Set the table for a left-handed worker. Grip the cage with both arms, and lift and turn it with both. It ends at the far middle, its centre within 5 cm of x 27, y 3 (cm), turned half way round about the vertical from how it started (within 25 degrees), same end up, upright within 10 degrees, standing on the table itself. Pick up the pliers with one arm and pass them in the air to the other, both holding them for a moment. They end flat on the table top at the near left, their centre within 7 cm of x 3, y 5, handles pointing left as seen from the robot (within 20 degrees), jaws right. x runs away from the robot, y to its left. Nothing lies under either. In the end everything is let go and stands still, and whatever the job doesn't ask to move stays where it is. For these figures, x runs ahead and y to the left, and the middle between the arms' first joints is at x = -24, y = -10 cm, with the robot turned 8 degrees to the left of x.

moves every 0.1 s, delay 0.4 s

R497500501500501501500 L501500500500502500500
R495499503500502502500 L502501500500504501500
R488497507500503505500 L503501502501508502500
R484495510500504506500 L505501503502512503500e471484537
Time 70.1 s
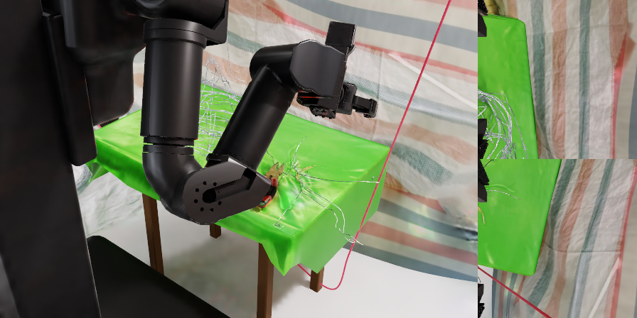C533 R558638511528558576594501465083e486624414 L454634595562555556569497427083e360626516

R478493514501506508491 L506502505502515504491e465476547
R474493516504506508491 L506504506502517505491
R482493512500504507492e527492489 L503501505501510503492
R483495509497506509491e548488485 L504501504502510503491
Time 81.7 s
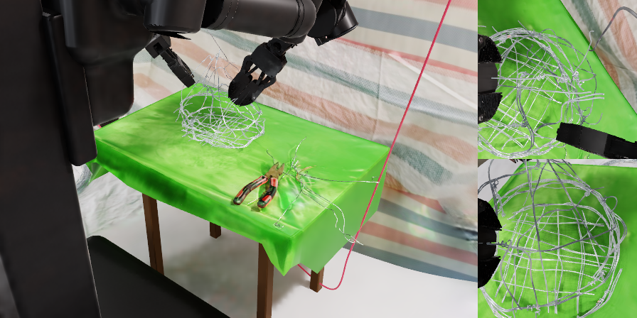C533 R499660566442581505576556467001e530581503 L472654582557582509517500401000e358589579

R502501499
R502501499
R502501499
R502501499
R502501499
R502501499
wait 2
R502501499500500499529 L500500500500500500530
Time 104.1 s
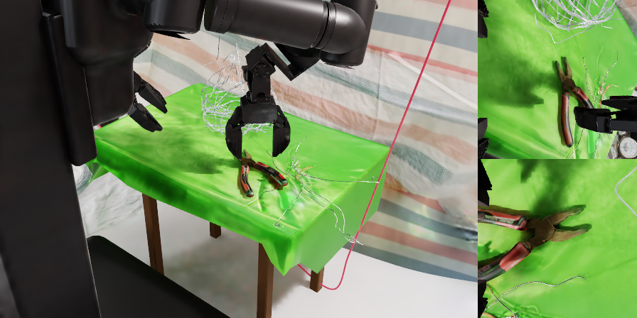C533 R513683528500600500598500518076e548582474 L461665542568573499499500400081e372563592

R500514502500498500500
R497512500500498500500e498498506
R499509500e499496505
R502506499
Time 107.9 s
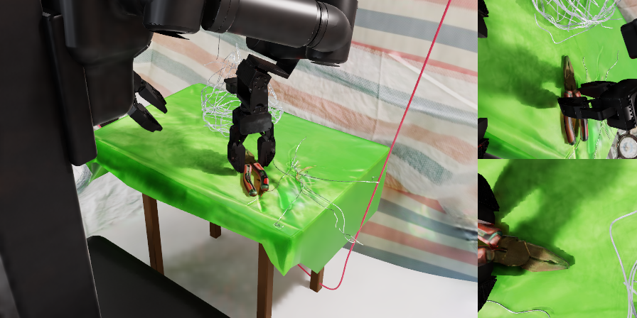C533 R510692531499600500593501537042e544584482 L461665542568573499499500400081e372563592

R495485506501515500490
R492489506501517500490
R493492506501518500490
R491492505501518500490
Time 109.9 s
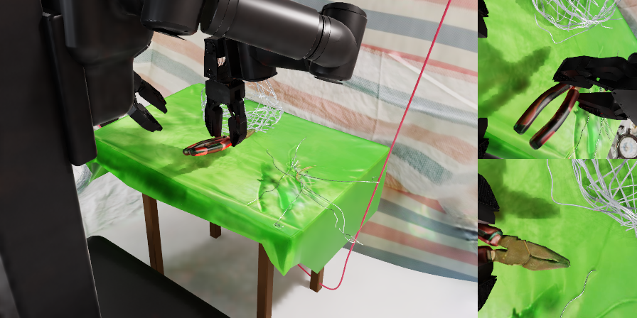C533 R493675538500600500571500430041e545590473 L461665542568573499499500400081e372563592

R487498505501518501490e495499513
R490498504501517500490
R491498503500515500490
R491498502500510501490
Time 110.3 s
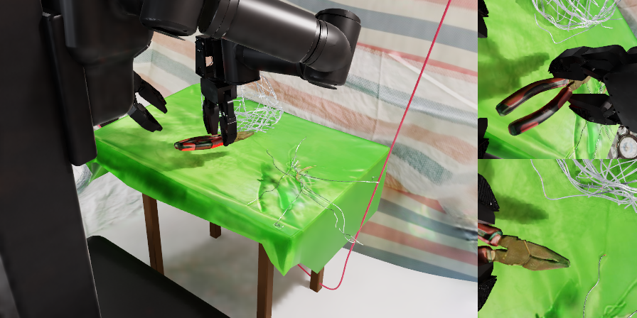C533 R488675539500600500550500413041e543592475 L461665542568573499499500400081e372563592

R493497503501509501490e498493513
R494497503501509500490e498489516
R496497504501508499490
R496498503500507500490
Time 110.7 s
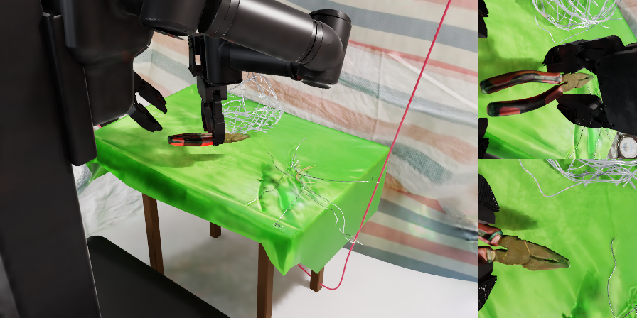C533 R485675540500600500531500405041e540593480 L461665542568573499499500400081e372563592

R495499502500506500490
R495498503500506500490e497492512
R497498502500504500490e500491510
R501497503
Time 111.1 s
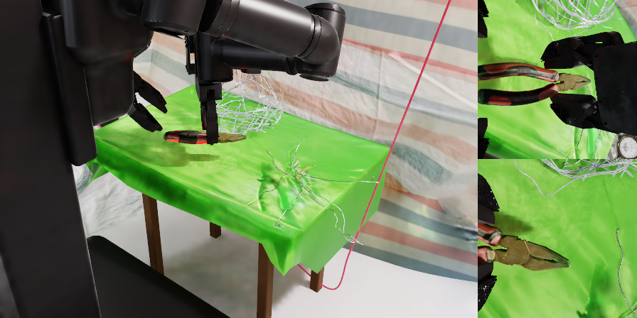C533 R483675541500600500518500402041e539592484 L461665542568573499499500400081e372563592

R501498502
R500498502
R500498502
R501498502
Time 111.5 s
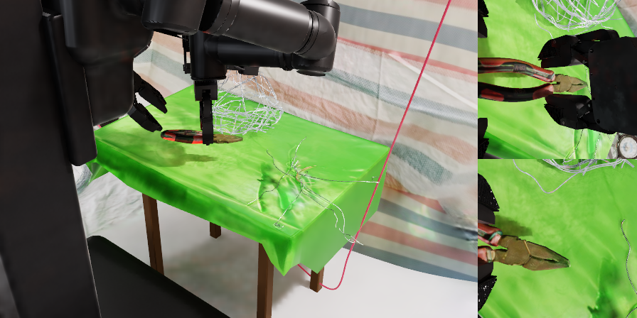C533 R482675541500600499513499401041e538591486 L461665542568573499499500400081e372563592

R501498502
R501498502
R501498502
R501498502
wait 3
L505506499500502498500
L510512498499503496500
L513516498499503496500
L512515498499502497500
L511512497
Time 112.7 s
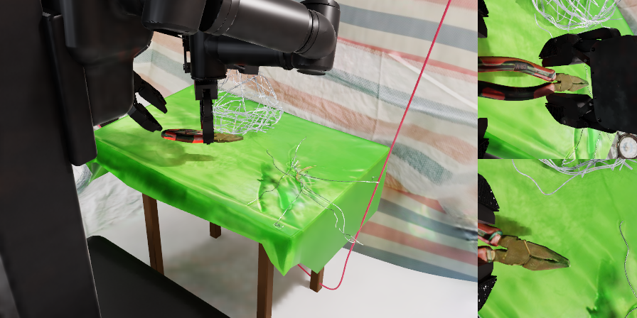C533 R482674541500600500513500401041e538591487 L462666542569573499498500400081e373564592

L509510497499501499500
L507507498
L505506500
L505505499e501508499
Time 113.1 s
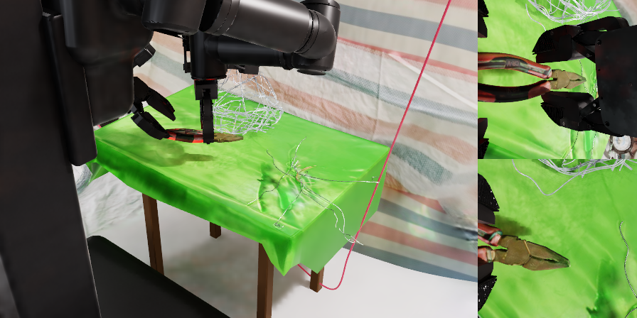C533 R482674541500600500513500401041e538591486 L467671541572570496495499400081e377569592

L506505499e501508499
L505505500
L505505500
L503504499
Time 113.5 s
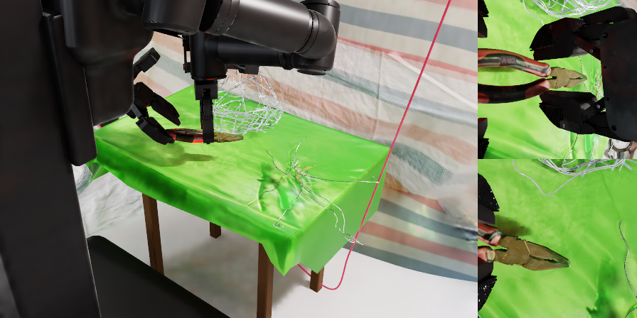C533 R482674541500600500513500401041e538591486 L469674541572569495494498400081e380572592

L501502499500500499460
L500501500500500499460
L500500500500500500460
L499500500500500500460
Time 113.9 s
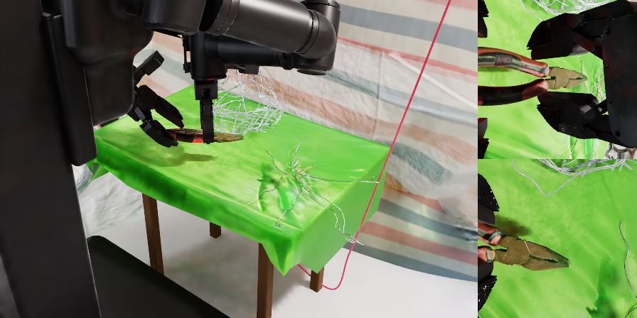C533 R482674541500600500513500401041e538591486 L471676541572569495495498400081e381574592

L499500499500500500460
L499500499500500500460
L499500499500500500460
hold
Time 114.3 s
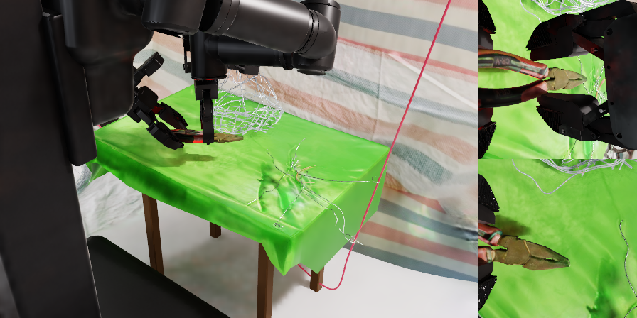C533 R482674541500600499513499401041e538591486 L471676541573568495495498400058e381574592

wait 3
R500500500500500500514
hold
hold
R500500499500500500495
R499501498500500500491 L502499502
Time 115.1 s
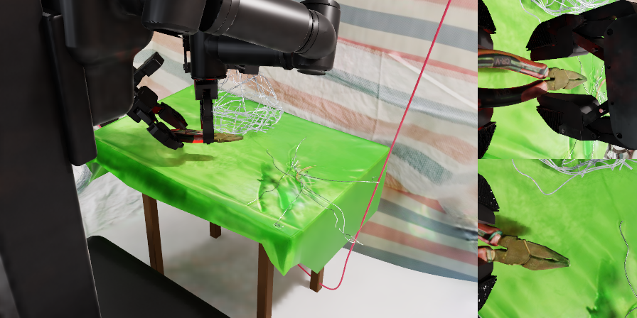C533 R482674541500600500513500401041e538591486 L471676541573568495495499400058e381574592

R500501498500500500491 L502499502
L502498500
L502498500
L502498500
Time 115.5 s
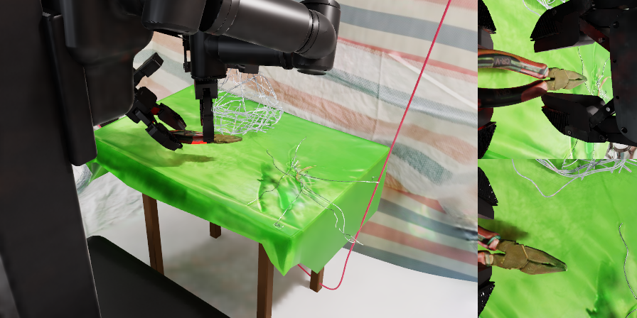C533 R482674542500600500513500401048e538591486 L471676541572569495495499400058e381574592

L502498500
R500500499500500500514 L502497499
R500498499500500500514 L502497499
R500486498499500500515 L502498500
R501474498499500500509 L502499502
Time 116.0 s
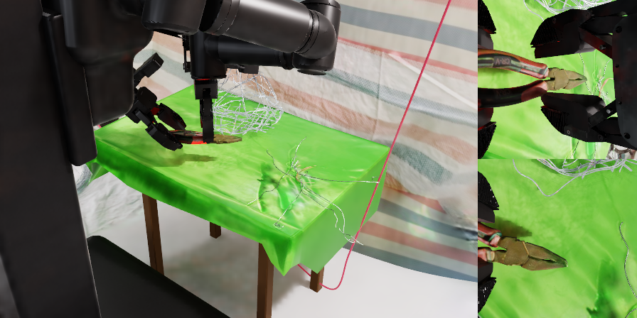C533 R482674542500600500513500401044e538590486 L471676541572569495495499400058e381574592

R508469493500500500507e513477498 L500500505500502500490
R514470485e518474489 L497502509501505500490
R514477486 L497503512502504500490
R514482483499500500505 L494504515502506501490
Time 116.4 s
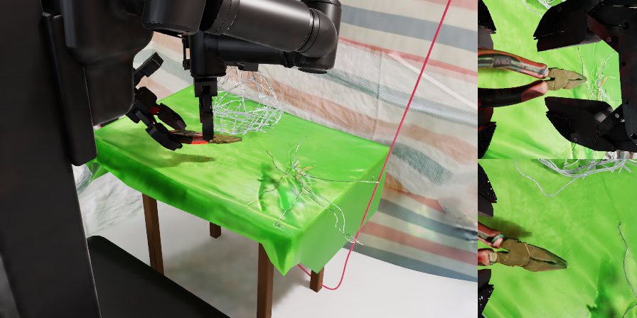C533 R482669541500600500513500401060e540588486 L471676540572569495494498400058e381574592

R518482479 L491505516501510501490
R522480476 L490506522502510501490
R518481478 L488507526502513501490
R515484481 L486508528502516501490
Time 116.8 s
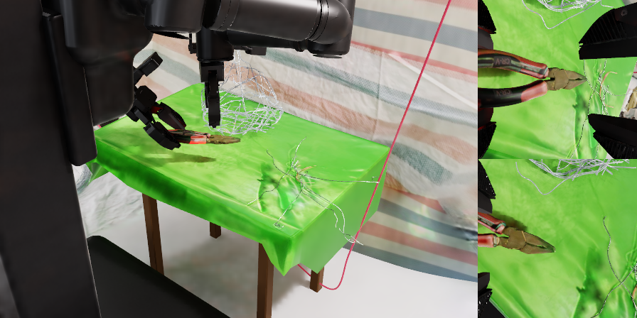C533 R487659536500600501513501401064e545580481 L469677541572569488486498401058e379571592

R507491489 L485509533503516501490e488491499
R502497496 L485508532503516501490e490495499
L486508531503516501490
Re501494502 L488507531503517500490
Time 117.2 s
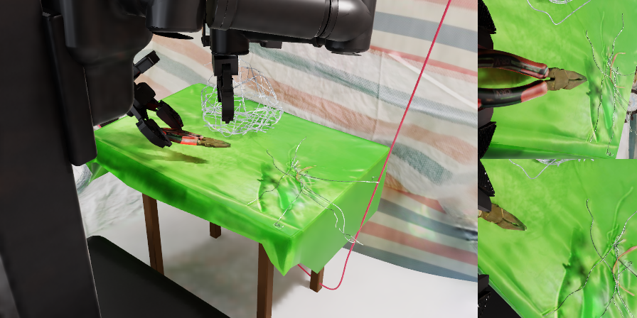C533 R495652528500600500513500401068e551576472 L463680548566570474465498406058e376567592

Re501493502 L493505520502510500490
L494506517502508500490
R500500497 L492506514501510501490
R499500497 L492507517501509501490
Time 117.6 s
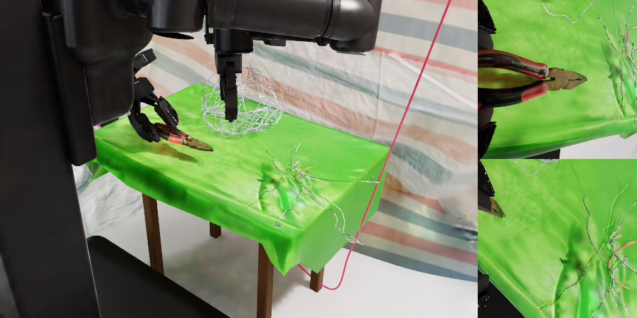C533 R496652528500600501513501401068e552574470 L456683558556572459442499418058e375565592

R499501498 L497508511501505500490
R500501498 L500509506501502500490
R500501497 L500509504500502500490
R500501497 L502507504e500509499
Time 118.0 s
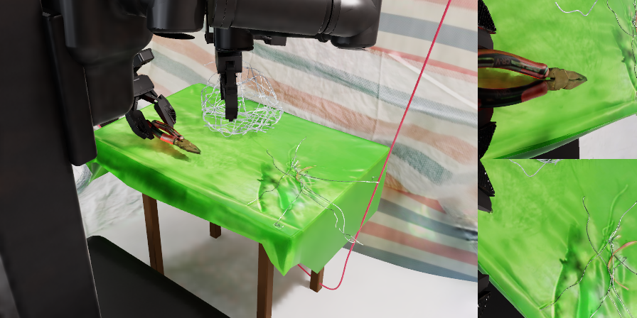C533 R496651528500600501513501401068e552573470 L452685563550573454432499426058e377566593

R500501498 L502506504e499508499
R500501498 L502505502
R500501498 L501505502
R500501498 L503505502
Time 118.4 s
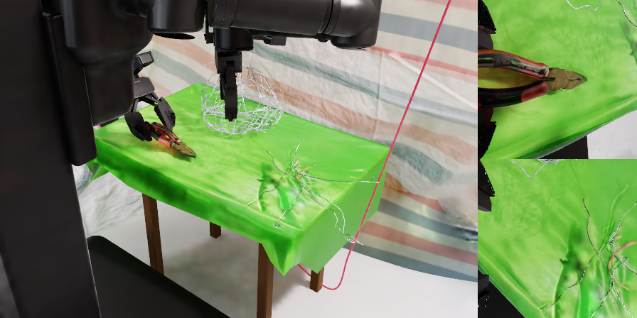C533 R496651528500600501513501401068e552573470 L451689565548573452430499429058e379568593

R500501498 L503504502
R500500498 L504501502
L503500502
L503500503
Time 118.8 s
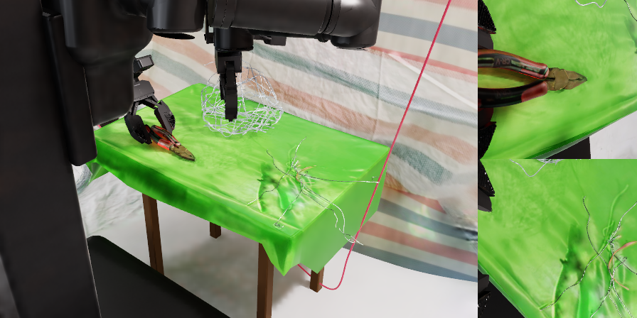C533 R496652528500600501513501401068e552573470 L451691565548574452430499429058e379570592

L503500503
L503500503
L503500503
L503500503
L502500502
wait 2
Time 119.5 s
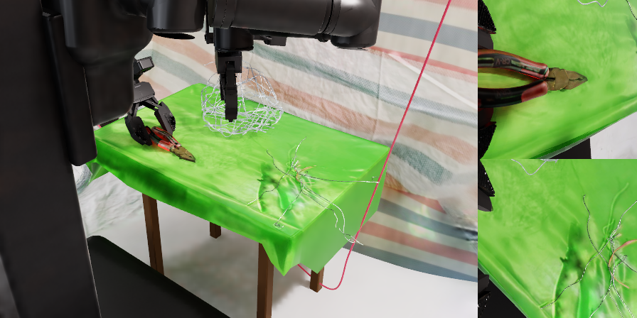C533 R496652527500600500513500401068e552573470 L451692565548573452430499429058e379571592

hold
L500500500500500500514
hold
hold
L499500500500500500494
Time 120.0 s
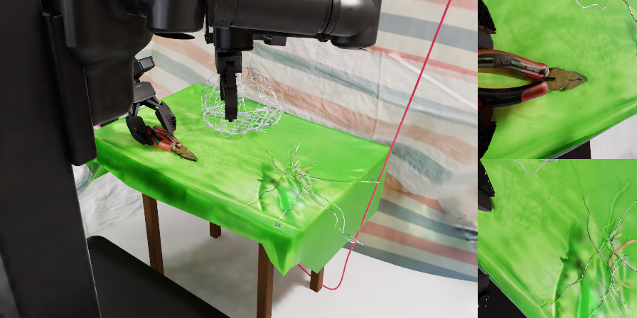C533 R496652527500600500513500401068e552573470 L452692565548573452430500429058e380571592

L499500500500500500490
L499500500500500500490
L499500500500500500495
hold
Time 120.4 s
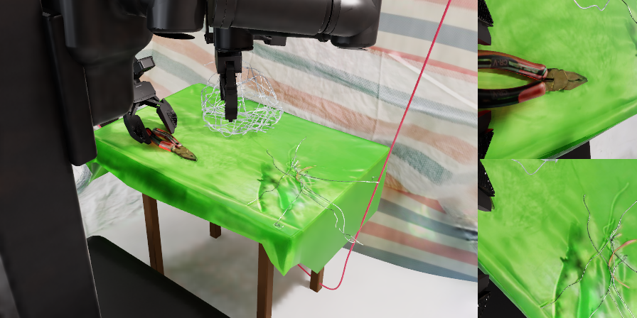C533 R496652527500600500513500401068e552573470 L452692565549573452430500429069e380571592

hold
hold
L499500500500500500514
L499500500500500500514
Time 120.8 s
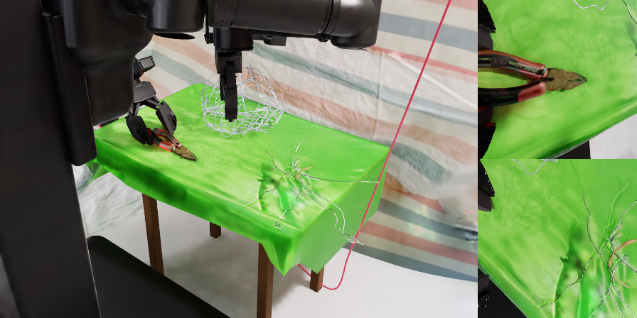C533 R496652527500600500513500401068e552573470 L452692565549573452430500429060e380571592

L497490502500500500517
L496481504500500500510
L492469509501500501507
L489461512
L486454519
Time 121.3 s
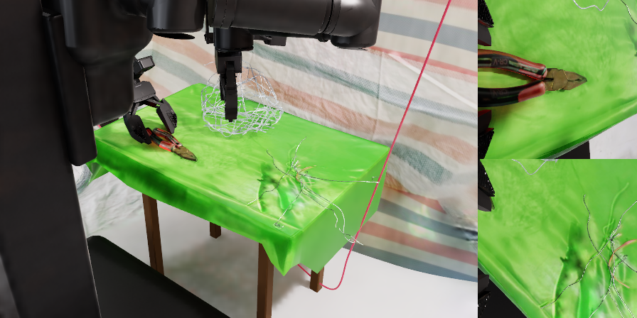C533 R496652527500600500513500401068e552573470 L452690565549573452430500428073e378569592

L482452523e451480484
L485462520e456489483
L492471516
L497484508
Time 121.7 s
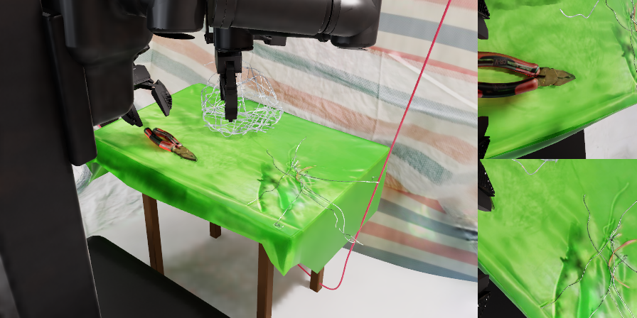C533 R496652527500600500513500401068e552573470 L447676569548573452430499429079e368561590

L499496504
L499501499
L499501499
hold
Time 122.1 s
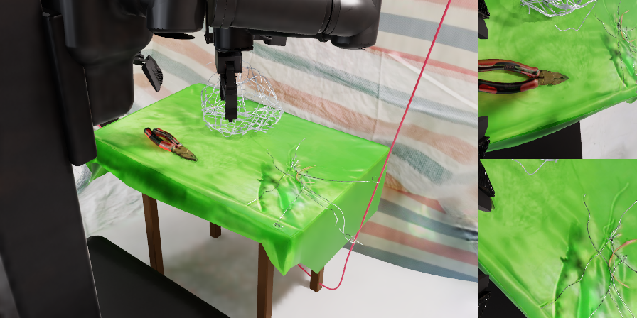C533 R496652527500600500513500401068e552573470 L442664575549573453430500428079e356556586

hold
hold
hold
hold
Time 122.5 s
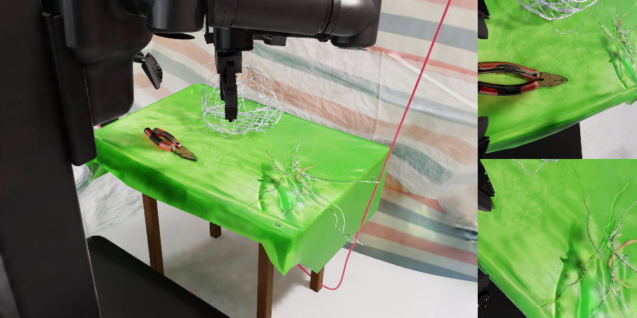C533 R496652527500600500513500401068e552573470 L442664575549574453430500428079e355556585

hold
hold
hold
hold
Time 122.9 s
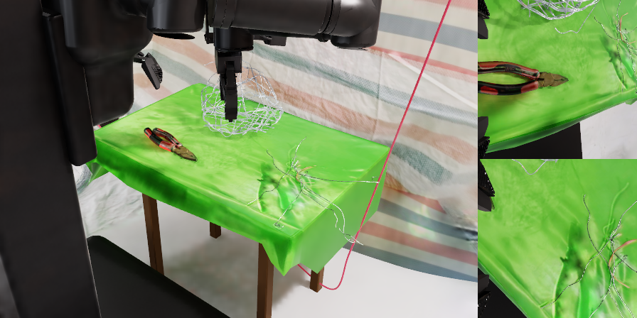C533 R496652527500600500513500401068e552573470 L442664575549574453430500428079e355556585

hold
hold
hold
hold
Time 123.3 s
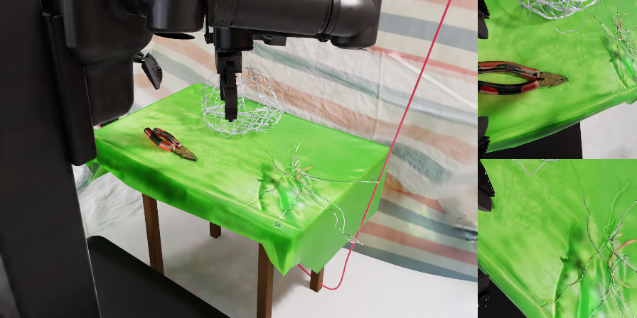C533 R496652527500600500513500401068e552573470 L442664575548574453430500428079e355556585

done
